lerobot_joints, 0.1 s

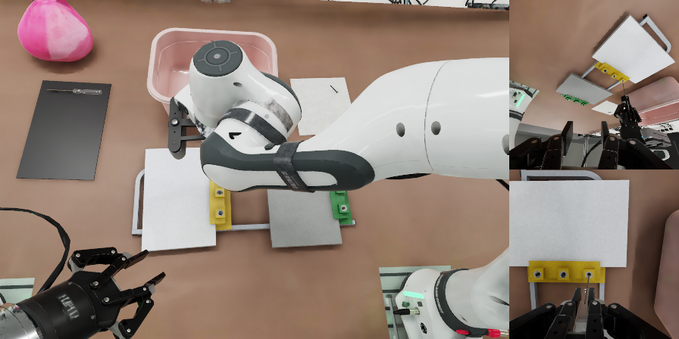R joints 67 20 -10 -114 4 134 -36, 327 -14 133, 0 -2 -100, 100 2 0, 10. L joints -75 -44 -14 -168 52 158 99, 65 97 318, 46 -58 -67, 78 62 0, 38. Camera 10 -9 859, 37 -11 -92, -4 -99 10
{"right_j1.pos": 66.8, "right_j2.pos": 20.2, "right_j3.pos": -10.2, "right_j4.pos": -113.7, "right_j5.pos": 4.1, "right_j6.pos": 134.1, "right_j7.pos": -36.2, "right_grip.pos": 12, "left_j1.pos": -75.2, "left_j2.pos": -43.7, "left_j3.pos": -14.0, "left_j4.pos": -167.6, "left_j5.pos": 51.7, "left_j6.pos": 157.6, "left_j7.pos": 99.1, "left_grip.pos": 45}

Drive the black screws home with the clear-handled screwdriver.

{"right_j1.pos": 66.8, "right_j2.pos": 19.5, "right_j3.pos": -10.1, "right_j4.pos": -113.8, "right_j5.pos": 4.3, "right_j6.pos": 133.9, "right_j7.pos": -36.3, "right_grip.pos": 0, "left_j1.pos": -75.2, "left_j2.pos": -43.7, "left_j3.pos": -14.0, "left_j4.pos": -167.6, "left_j5.pos": 51.7, "left_j6.pos": 157.6, "left_j7.pos": 99.1, "left_grip.pos": 45}
